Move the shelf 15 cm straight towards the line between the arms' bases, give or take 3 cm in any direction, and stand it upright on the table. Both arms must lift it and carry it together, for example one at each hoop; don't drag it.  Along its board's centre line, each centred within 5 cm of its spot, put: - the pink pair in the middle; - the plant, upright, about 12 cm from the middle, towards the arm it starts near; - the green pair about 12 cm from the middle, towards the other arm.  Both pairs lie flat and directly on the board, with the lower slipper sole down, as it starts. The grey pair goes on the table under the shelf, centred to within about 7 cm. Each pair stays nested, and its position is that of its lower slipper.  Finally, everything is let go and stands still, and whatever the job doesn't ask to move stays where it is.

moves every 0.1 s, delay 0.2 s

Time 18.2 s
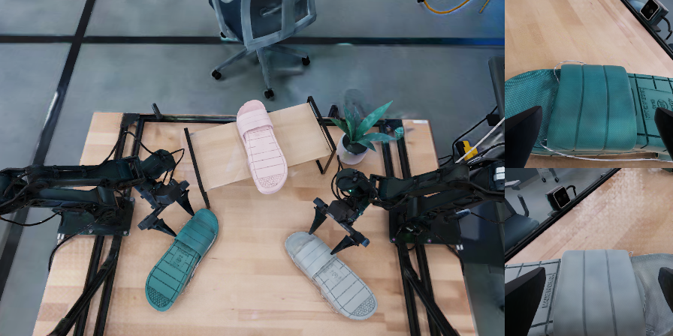C565 R550737301436538433441530575079 L454737315563553443453467418080

L501498501
L501498501
L502498501
L502498501
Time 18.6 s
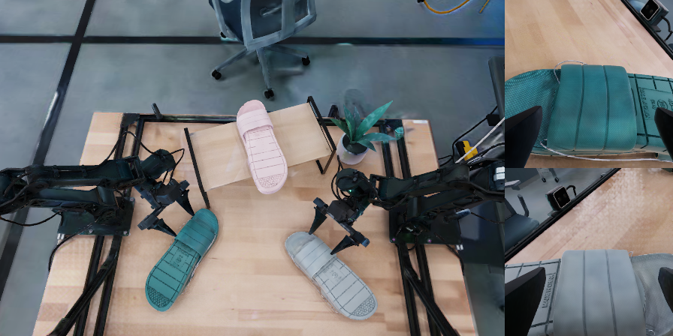C565 R550737301436538433441530575079 L453737315563553443454467418080

L501498500
L502497501
L502497501
L502498501
L502498501
L501498501
L501498501
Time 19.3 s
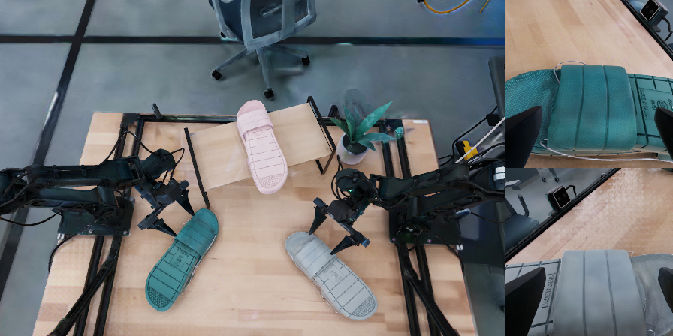C565 R550737301436538433441530575079 L454737315563553443453467418080

L502498501
L502497501
L501498501
R499505495 L508500496
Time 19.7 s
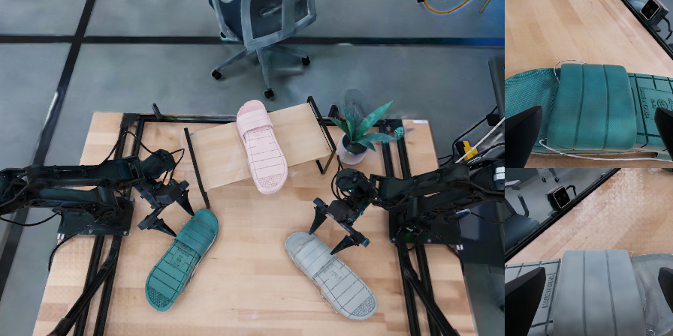C565 R550737301436538433441530575079 L453737315563553443454467418080

R496510491 L514503492501501499500
R495513489500499500500 L516506490
R494512490 L514508491
R495511491 L510509491
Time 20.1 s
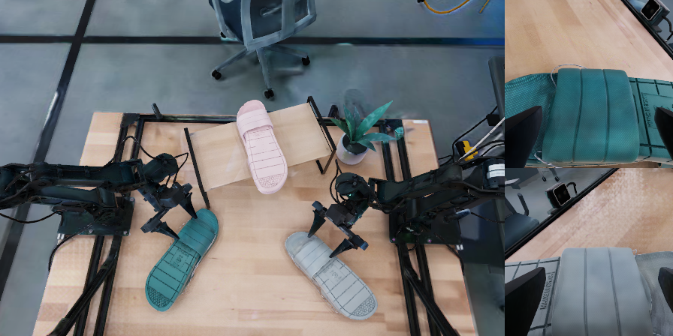C565 R549740298436538433440531574079 L457739312563553443453468418080

R496510492 L508508493
R496508494 L507506495
R497506496 L506505497
R498504497 L505504497
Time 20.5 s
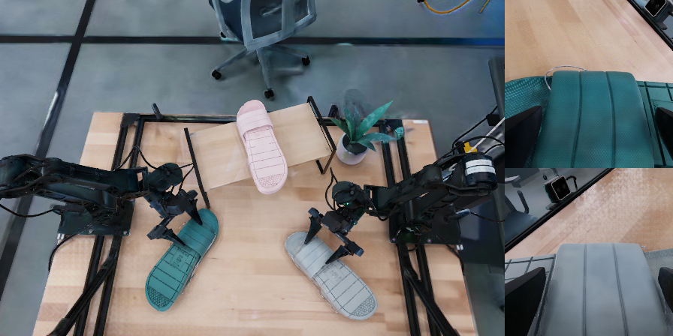C565 R547744295436538433440530574079 L460743309563553443452468418080

R498503497 L505502497
R499503498 L504502498
R498503498 L504501499
R498503498 L504502498
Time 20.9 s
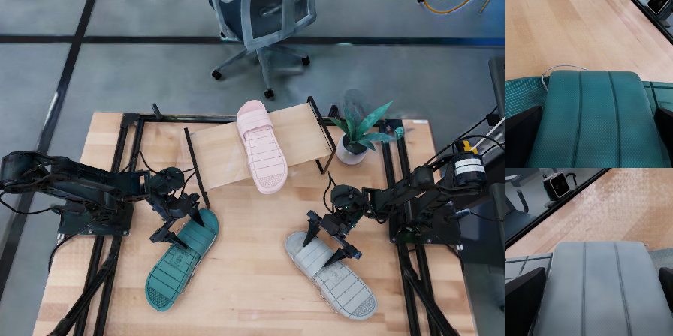C565 R546745294436538433440530574079 L461745308563553443453468418080

R499503497 L504502498
R499503498 L504501498
R499502499499500499470 L502501499499501500469
R500502500499500499470 L501500500499501500469
